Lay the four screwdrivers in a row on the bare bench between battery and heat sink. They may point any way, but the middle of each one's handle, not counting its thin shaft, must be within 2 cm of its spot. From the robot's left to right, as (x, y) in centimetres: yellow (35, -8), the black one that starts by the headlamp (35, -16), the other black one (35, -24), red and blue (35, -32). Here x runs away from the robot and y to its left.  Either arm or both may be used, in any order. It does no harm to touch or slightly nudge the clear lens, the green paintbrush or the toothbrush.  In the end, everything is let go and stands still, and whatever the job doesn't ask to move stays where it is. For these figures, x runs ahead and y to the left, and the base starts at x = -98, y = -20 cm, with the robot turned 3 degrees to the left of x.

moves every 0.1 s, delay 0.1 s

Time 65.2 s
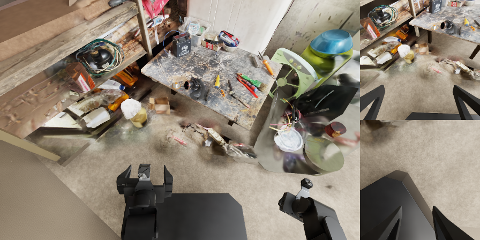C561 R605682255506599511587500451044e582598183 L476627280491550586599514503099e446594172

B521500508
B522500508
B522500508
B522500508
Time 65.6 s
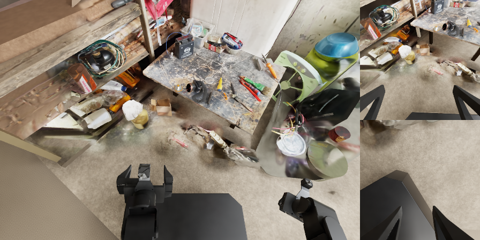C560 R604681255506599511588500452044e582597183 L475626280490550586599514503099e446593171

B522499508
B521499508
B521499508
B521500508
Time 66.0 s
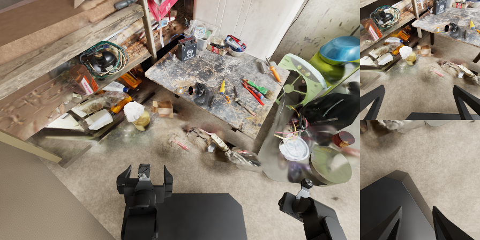C562 R601685250507599511587500450044e577601178 L473631277492550586599514501099e442597169

B521500508
B521500508
B521500508
B521499507
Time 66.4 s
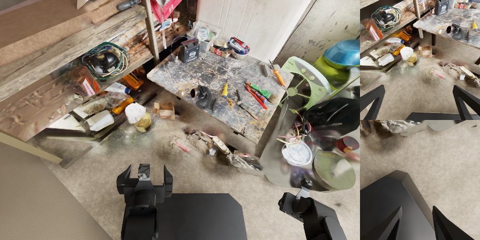C561 R602684257507599511587500451044e579600185 L473629283491550586599514502099e443596175

B521499507
B522499508
B522499508
B522500508
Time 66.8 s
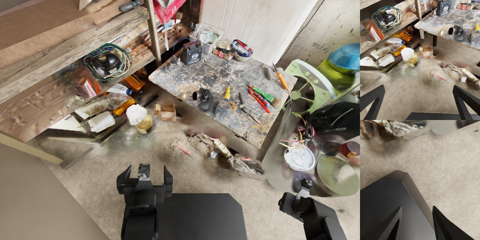C561 R599680253506599511587500451044e576596181 L470625278491550586599514503099e440592170

B522500508
B521500508
B521500508
B521499508
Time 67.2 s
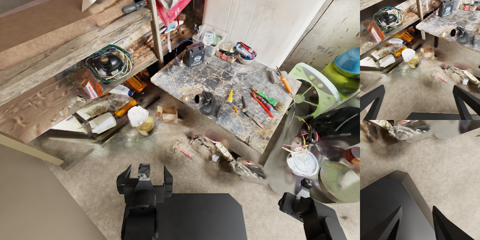C561 R603680251506599511588500452044e580596179 L474625276490550586599514503099e445592167

B521499507
B521499508
B521499508
B521500508
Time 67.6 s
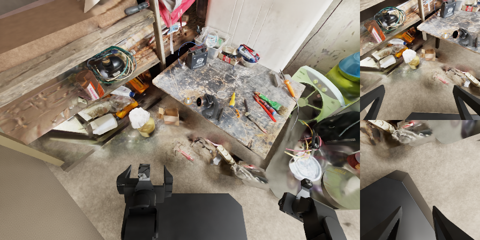C561 R603682255507599511587500451044e579598184 L474627281491550586599514502099e443594173

B521500508
B522500508
B522499508
B522499508
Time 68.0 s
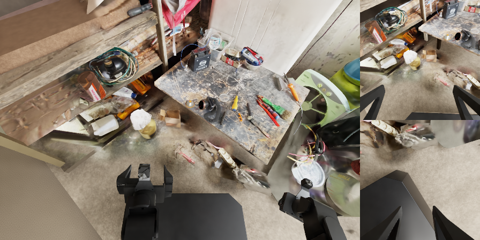C560 R602679258506599511587500451044e579595186 L473625283491550586599514503099e444592175

B522499508
B521499508
B521500508
B521500508
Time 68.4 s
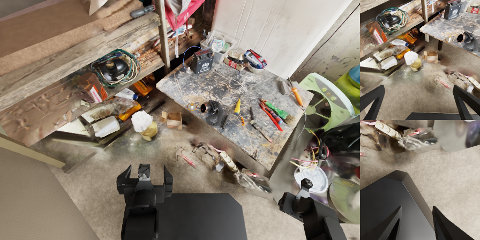C560 R603683255506599511588500452044e580599183 L474629280490550586599514503099e444595171

B521500508
B521499507
B522499507
B522499508
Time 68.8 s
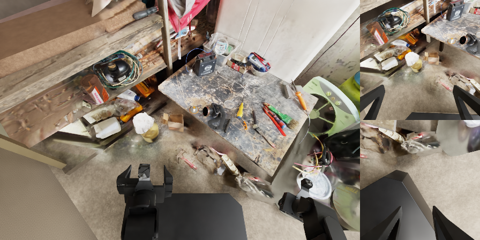C560 R605682253506599511588500452044e582599181 L476628278490550586599514503099e447595169

B522499508
B522499508
B521499508
B521499508
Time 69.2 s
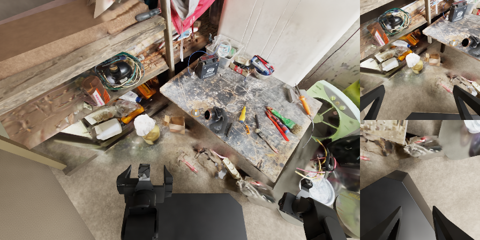C559 R605678256507599511586500450044e580594185 L476624284492550586599514501099e444590176

B521500508
B521500508
B521500508
B521499508
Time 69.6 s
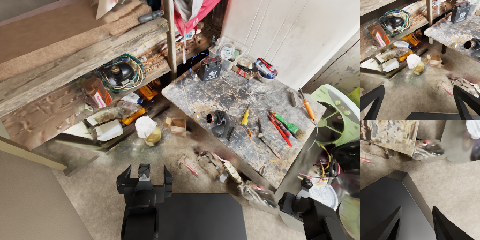C560 R605681255506599511588500452044e582597183 L476626280490550586599514503099e447593171

B521499508
B522499508
B522499508
B522499507
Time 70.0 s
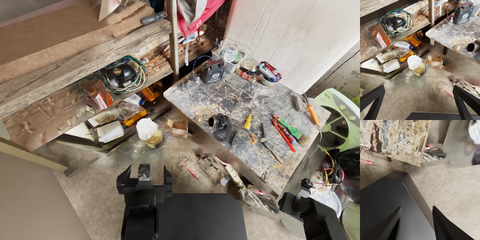C561 R608682254506599511587500451044e585598182 L479627280491550586599514502099e449594171

B522499507
B521499508
B521500508
B521500508
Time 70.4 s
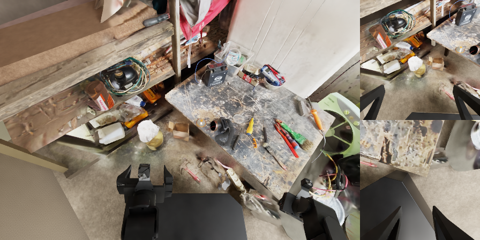C561 R604682254506599511587500451044e581598183 L475627280491550586599514502099e445594171

B521500508
B521499508
B522499508
B522499508
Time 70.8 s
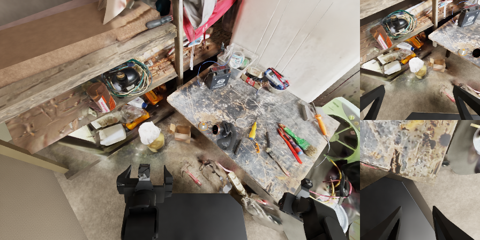C561 R602685254506599511588500452044e579601182 L473630279490550586599514503099e444597170

B522499508
B522499508
B521499508
B521499508
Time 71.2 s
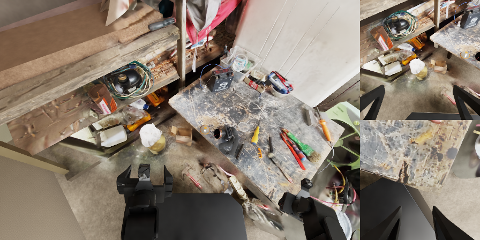C560 R601680255507599511587500451044e578596184 L473625282491550586599514502099e442592173

B521499508
B521499508
B522499508
B522499507
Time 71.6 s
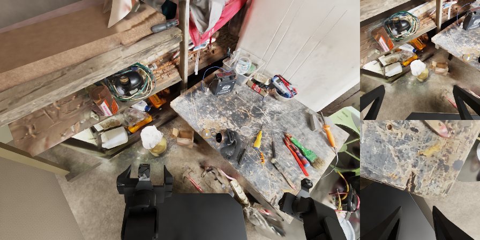C561 R603682255506599511587500451044e580598183 L475627281491550586599514502099e445594173

B522499507
B522499508
B521500508
B521500508
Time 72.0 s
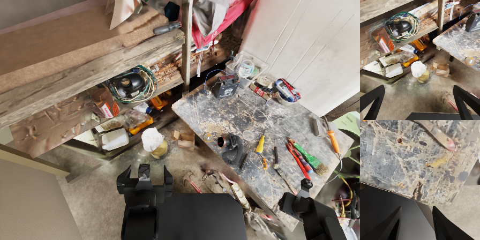C561 R604681254506599511587500451044e581597183 L475626280491550586599514503099e446593171

B521500508
B521499508
B521499508
B522499508
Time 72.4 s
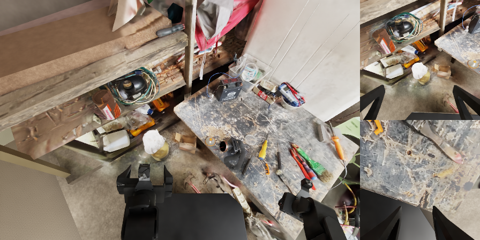C560 R603681257506599511587500451044e580597185 L474626283491550586599514503099e444593174

B522499508
B522499508
B522499508
B522499505
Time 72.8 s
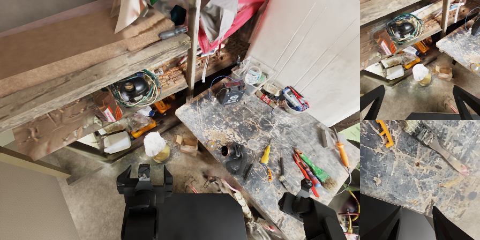C561 R601681257507599511587500451044e577597185 L472627284492550586599514502099e442593175

B521500503
B521500502
B521500501
B522500500
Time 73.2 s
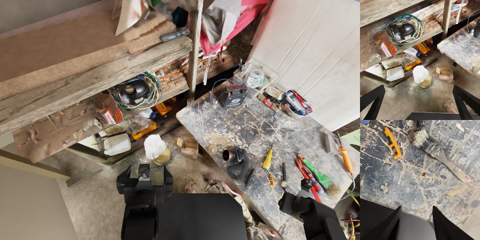C561 R604682253507599511587500451044e580598182 L475627279491550586599514502099e445594171

B522500500
B522501500
B522501500
B522501500
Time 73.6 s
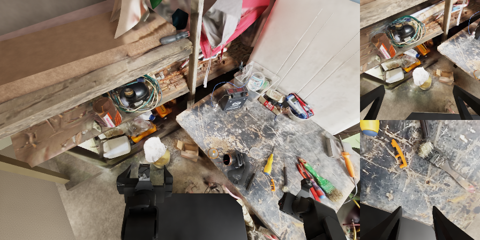C561 R605683256506599511588500452044e583599184 L476628281490550586599514503099e447595172

B522501500
B522500500
B521500500
B521500501
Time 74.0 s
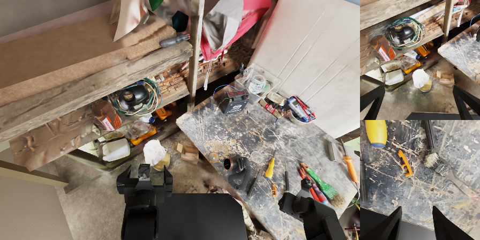C560 R602680253507599511587500451044e579596181 L474626279491550586599514502099e443592171

B521500500
B521501500
B522501500
B522501500
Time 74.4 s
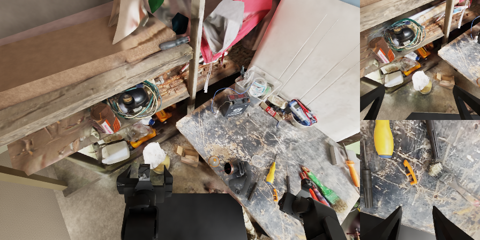C561 R605678258506599511588500452044e582594186 L476623283490550586599514503099e447590174

B522501500
B522500500
B522500500
B522500500
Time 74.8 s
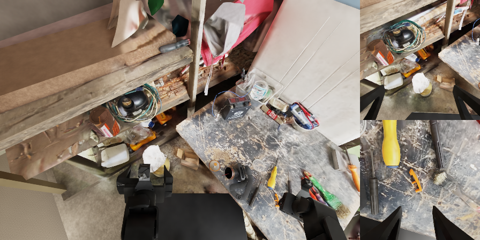C560 R603681257506599511588500452044e580597185 L474626282490550586599514503099e445593173

B522500500
B522501500
B521501500
B521501500
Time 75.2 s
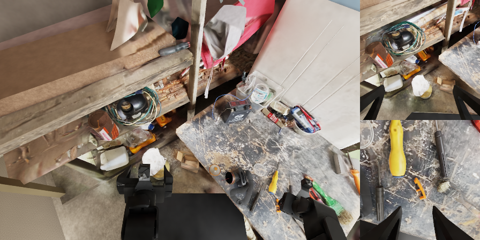C560 R604683256507599511587500451044e581599184 L475628282491550586599514502099e445595173

B521501500
B521500500
B522500500
B522500500
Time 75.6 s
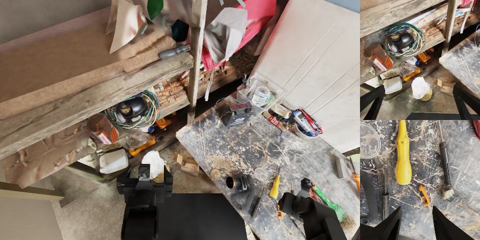C561 R604681254506599511587500451044e581597182 L475627280491550586599514502099e445593171

B522500500
B522501500
B522501500
B522501500
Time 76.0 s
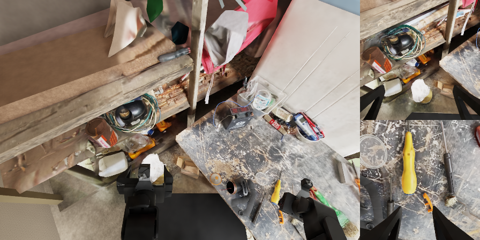C561 R607678254507599511587500451044e583594183 L478623281491550586599514502099e448590173

B522501500
B522500500
B522500500
B521500500
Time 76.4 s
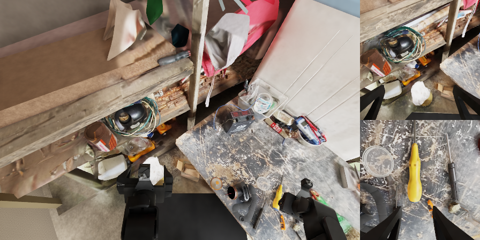C560 R602685253506599511587500451044e579601182 L473630280491550586599514502099e443597171

B521500500
B521501500
B521501500
B517501500
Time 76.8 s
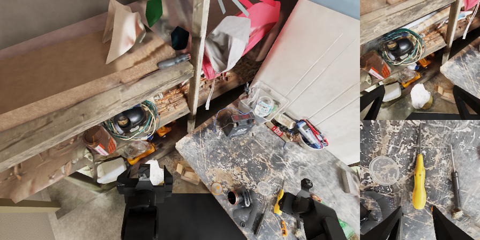C561 R607682256506599511588500453044e586598183 L478627279489550586599514505099e451594169

B512501500
B507500500
hold
hold
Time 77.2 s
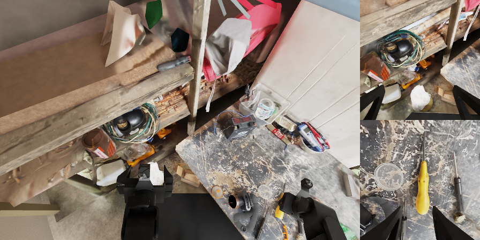C560 R607682252507599511587500451044e583598180 L478628279492550586599514502099e447595170

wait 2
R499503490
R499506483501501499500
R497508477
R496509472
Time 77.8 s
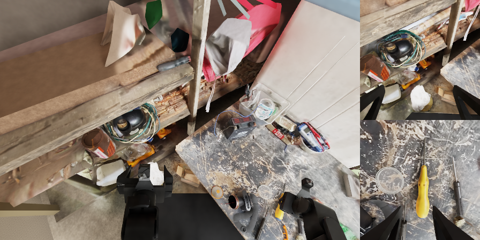C560 R608682252509599514587500451044e583598180 L478628279492550586599514502099e447595170

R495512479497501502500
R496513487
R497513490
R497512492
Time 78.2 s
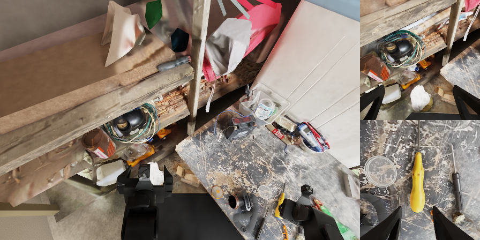C560 R607686247508599513587499451044e583597178 L478628279492550586599514502099e447595170

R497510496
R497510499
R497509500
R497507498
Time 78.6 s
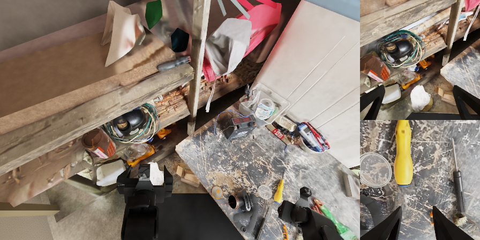C560 R607689246508599512587499450044e583598178 L478628279492550586599514502099e447595170

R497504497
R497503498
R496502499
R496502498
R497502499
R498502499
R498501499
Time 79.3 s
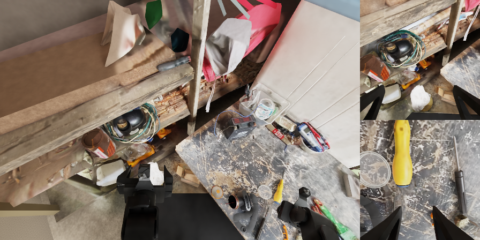C560 R607690246508599512587499450044e583598179 L478628279492550586599514502099e447595170

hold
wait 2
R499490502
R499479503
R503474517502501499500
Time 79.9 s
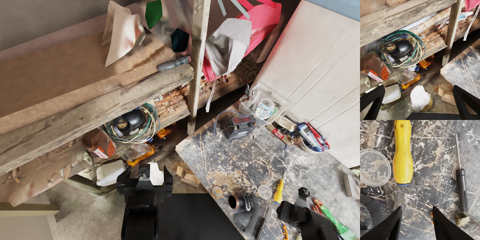C560 R606688246507599511587500450044e583598179 L478628279492550586599514502099e447595170

R506477524502502499500
R506486519
R508493526502502498500
R509499525
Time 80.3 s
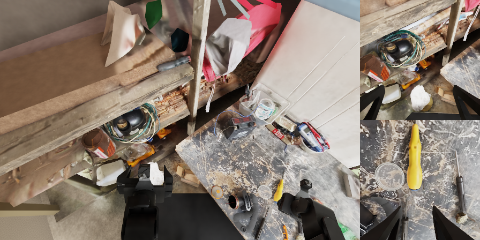C560 R606683253506599511586500449044e582599181 L478628279492550586599514502099e447595170

R508503523501502499500
R508504514
R507508503
R507509498
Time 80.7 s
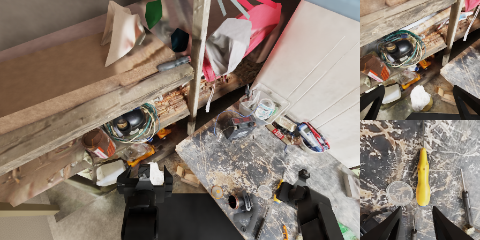C560 R607683261506599513585502447044e582602187 L478628279492550586599514502099e447595170

R506509497
R506508497
R506507499
R506507499
